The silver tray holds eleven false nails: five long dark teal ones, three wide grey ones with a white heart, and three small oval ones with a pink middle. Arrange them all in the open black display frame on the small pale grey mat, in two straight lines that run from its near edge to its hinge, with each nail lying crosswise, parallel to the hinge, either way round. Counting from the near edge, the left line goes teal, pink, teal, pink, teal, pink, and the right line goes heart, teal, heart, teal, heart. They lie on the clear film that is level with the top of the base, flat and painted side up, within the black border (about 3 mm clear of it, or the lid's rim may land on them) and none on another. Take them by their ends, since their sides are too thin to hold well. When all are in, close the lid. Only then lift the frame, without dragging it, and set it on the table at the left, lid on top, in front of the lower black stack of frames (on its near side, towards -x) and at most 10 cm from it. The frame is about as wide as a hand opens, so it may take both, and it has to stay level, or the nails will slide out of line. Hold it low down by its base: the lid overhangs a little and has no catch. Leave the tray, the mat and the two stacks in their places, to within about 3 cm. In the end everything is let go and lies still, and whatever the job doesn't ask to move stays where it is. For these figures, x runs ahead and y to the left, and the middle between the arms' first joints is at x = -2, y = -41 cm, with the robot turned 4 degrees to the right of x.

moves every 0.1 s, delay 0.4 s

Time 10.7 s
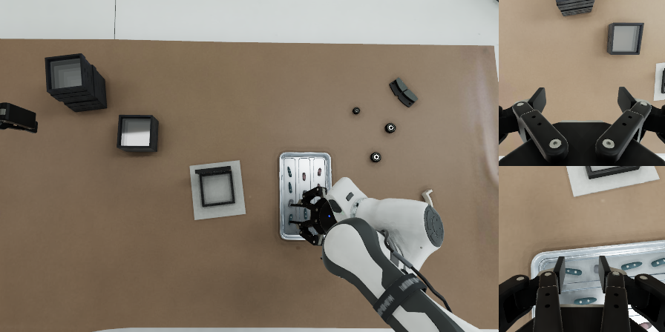C581 R532712255446584506511500599039e593583165 L395649293501600504600499499088e397586171

R500502498500502498500
R499506497500504495500
R499511494499505492500
R499515491497507489500
R500518489497507487500
R501517489497506488500
R502512491498504491500
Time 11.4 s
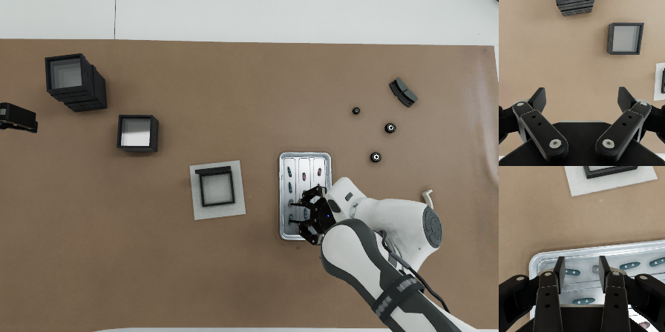C581 R531712255448585508514499599039e592583166 L395649293501600504600499499088e397586171

R503511491498504492500
R505510492498505492500
R504511492498505491500
R503509492499504492500
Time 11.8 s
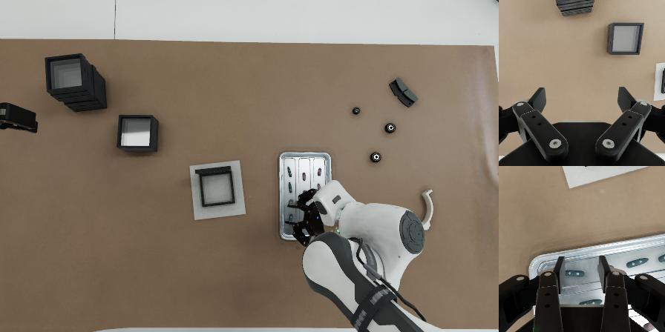C581 R530717254456590508519500598039e590583167 L395649293501600504600499499088e397586171

R502508492499503493500
R503507492499503494500
R504506493499502495500
R504504494500502496500
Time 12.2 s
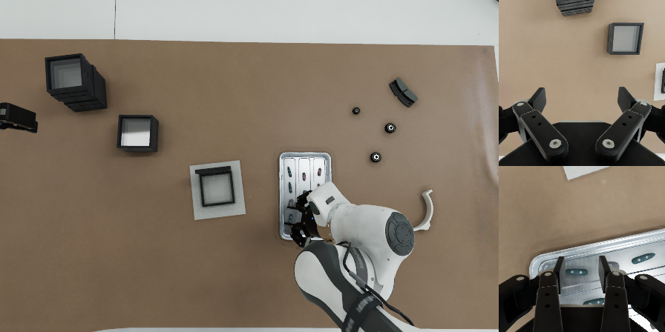C581 R530719253462592508523501597039e589584168 L395649293501600504600499499088e397586171

R504503495500501497500
R504503495
R504502495
R503502495
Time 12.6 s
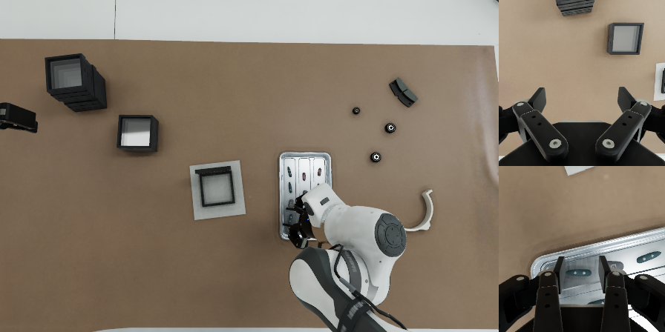C581 R530720252465593508524501597039e588584168 L395649293501600504600499499088e397586171

R503501497
R503499498
R503498500
R503497501
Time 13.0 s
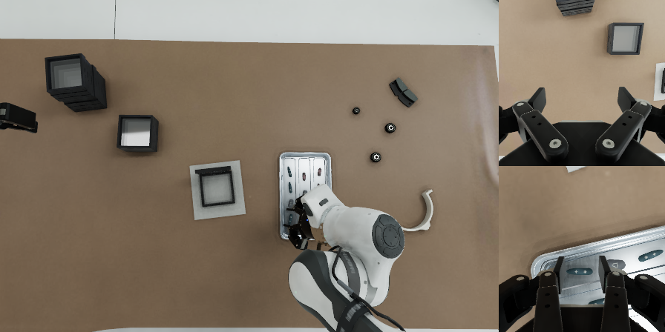C581 R530721252467594508524500597039e588584168 L395649293501600504600499499088e397586171

R501497500
R500497499
R499497499
R499497499
